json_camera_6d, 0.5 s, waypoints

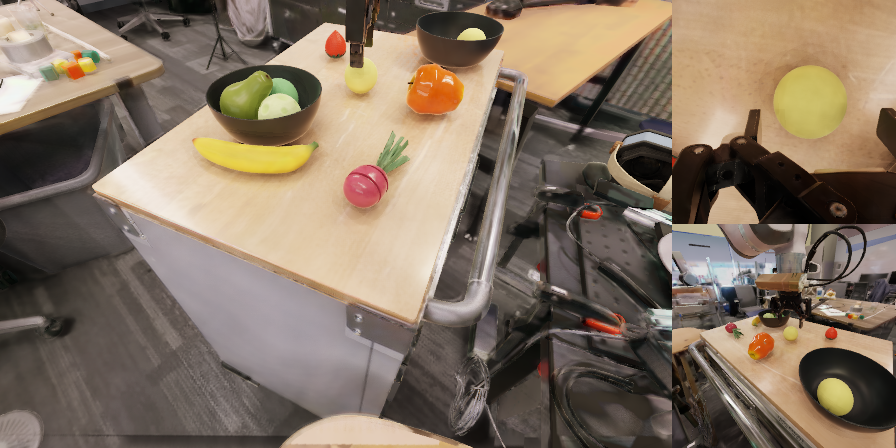R 43 -289 560, 1 66 75, -25 73 -64, 83. Camera 294, -1 -66 -75
{"arm": {"position": [0.043, -0.289, 0.560], "rotation": [0.968, 0.186, -0.171, -0.252, 0.730, -0.636], "gripper": 0.083}}

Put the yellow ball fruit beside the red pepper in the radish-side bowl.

{"arm": {"position": [0.045, -0.261, 0.596], "rotation": [0.968, 0.183, -0.170, -0.250, 0.729, -0.637], "gripper": 0.083}}
